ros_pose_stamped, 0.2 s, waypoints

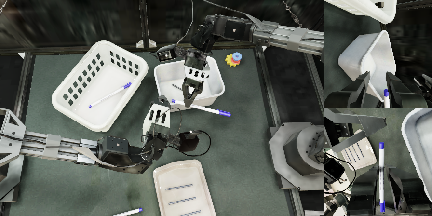R 137 -118 152, -52 27 -81, 77 -28 -58, 7. L 146 -47 136, 82 -29 -50, 45 -21 87, 24. Camera -154 -27 796, 40 -2 -92, -5 -100 1
right_pose: {position: {x: 0.1367, y: -0.1175, z: 0.1515}, orientation: {x: -0.786, y: -0.537, z: 0.146, w: 0.269}}
right_gripper: {position: 0.0075}
left_pose: {position: {x: 0.1462, y: -0.0471, z: 0.1365}, orientation: {x: 0.718, y: 0.484, z: 0.299, w: 0.403}}
left_gripper: {position: 0.0243}

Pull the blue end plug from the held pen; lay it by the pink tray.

right_pose: {position: {x: 0.1387, y: -0.1168, z: 0.1526}, orientation: {x: -0.785, y: -0.540, z: 0.141, w: 0.267}}
right_gripper: {position: 0.0000}
left_pose: {position: {x: 0.1456, y: -0.0573, z: 0.1506}, orientation: {x: 0.707, y: 0.494, z: 0.294, w: 0.412}}
left_gripper: {position: 0.0246}
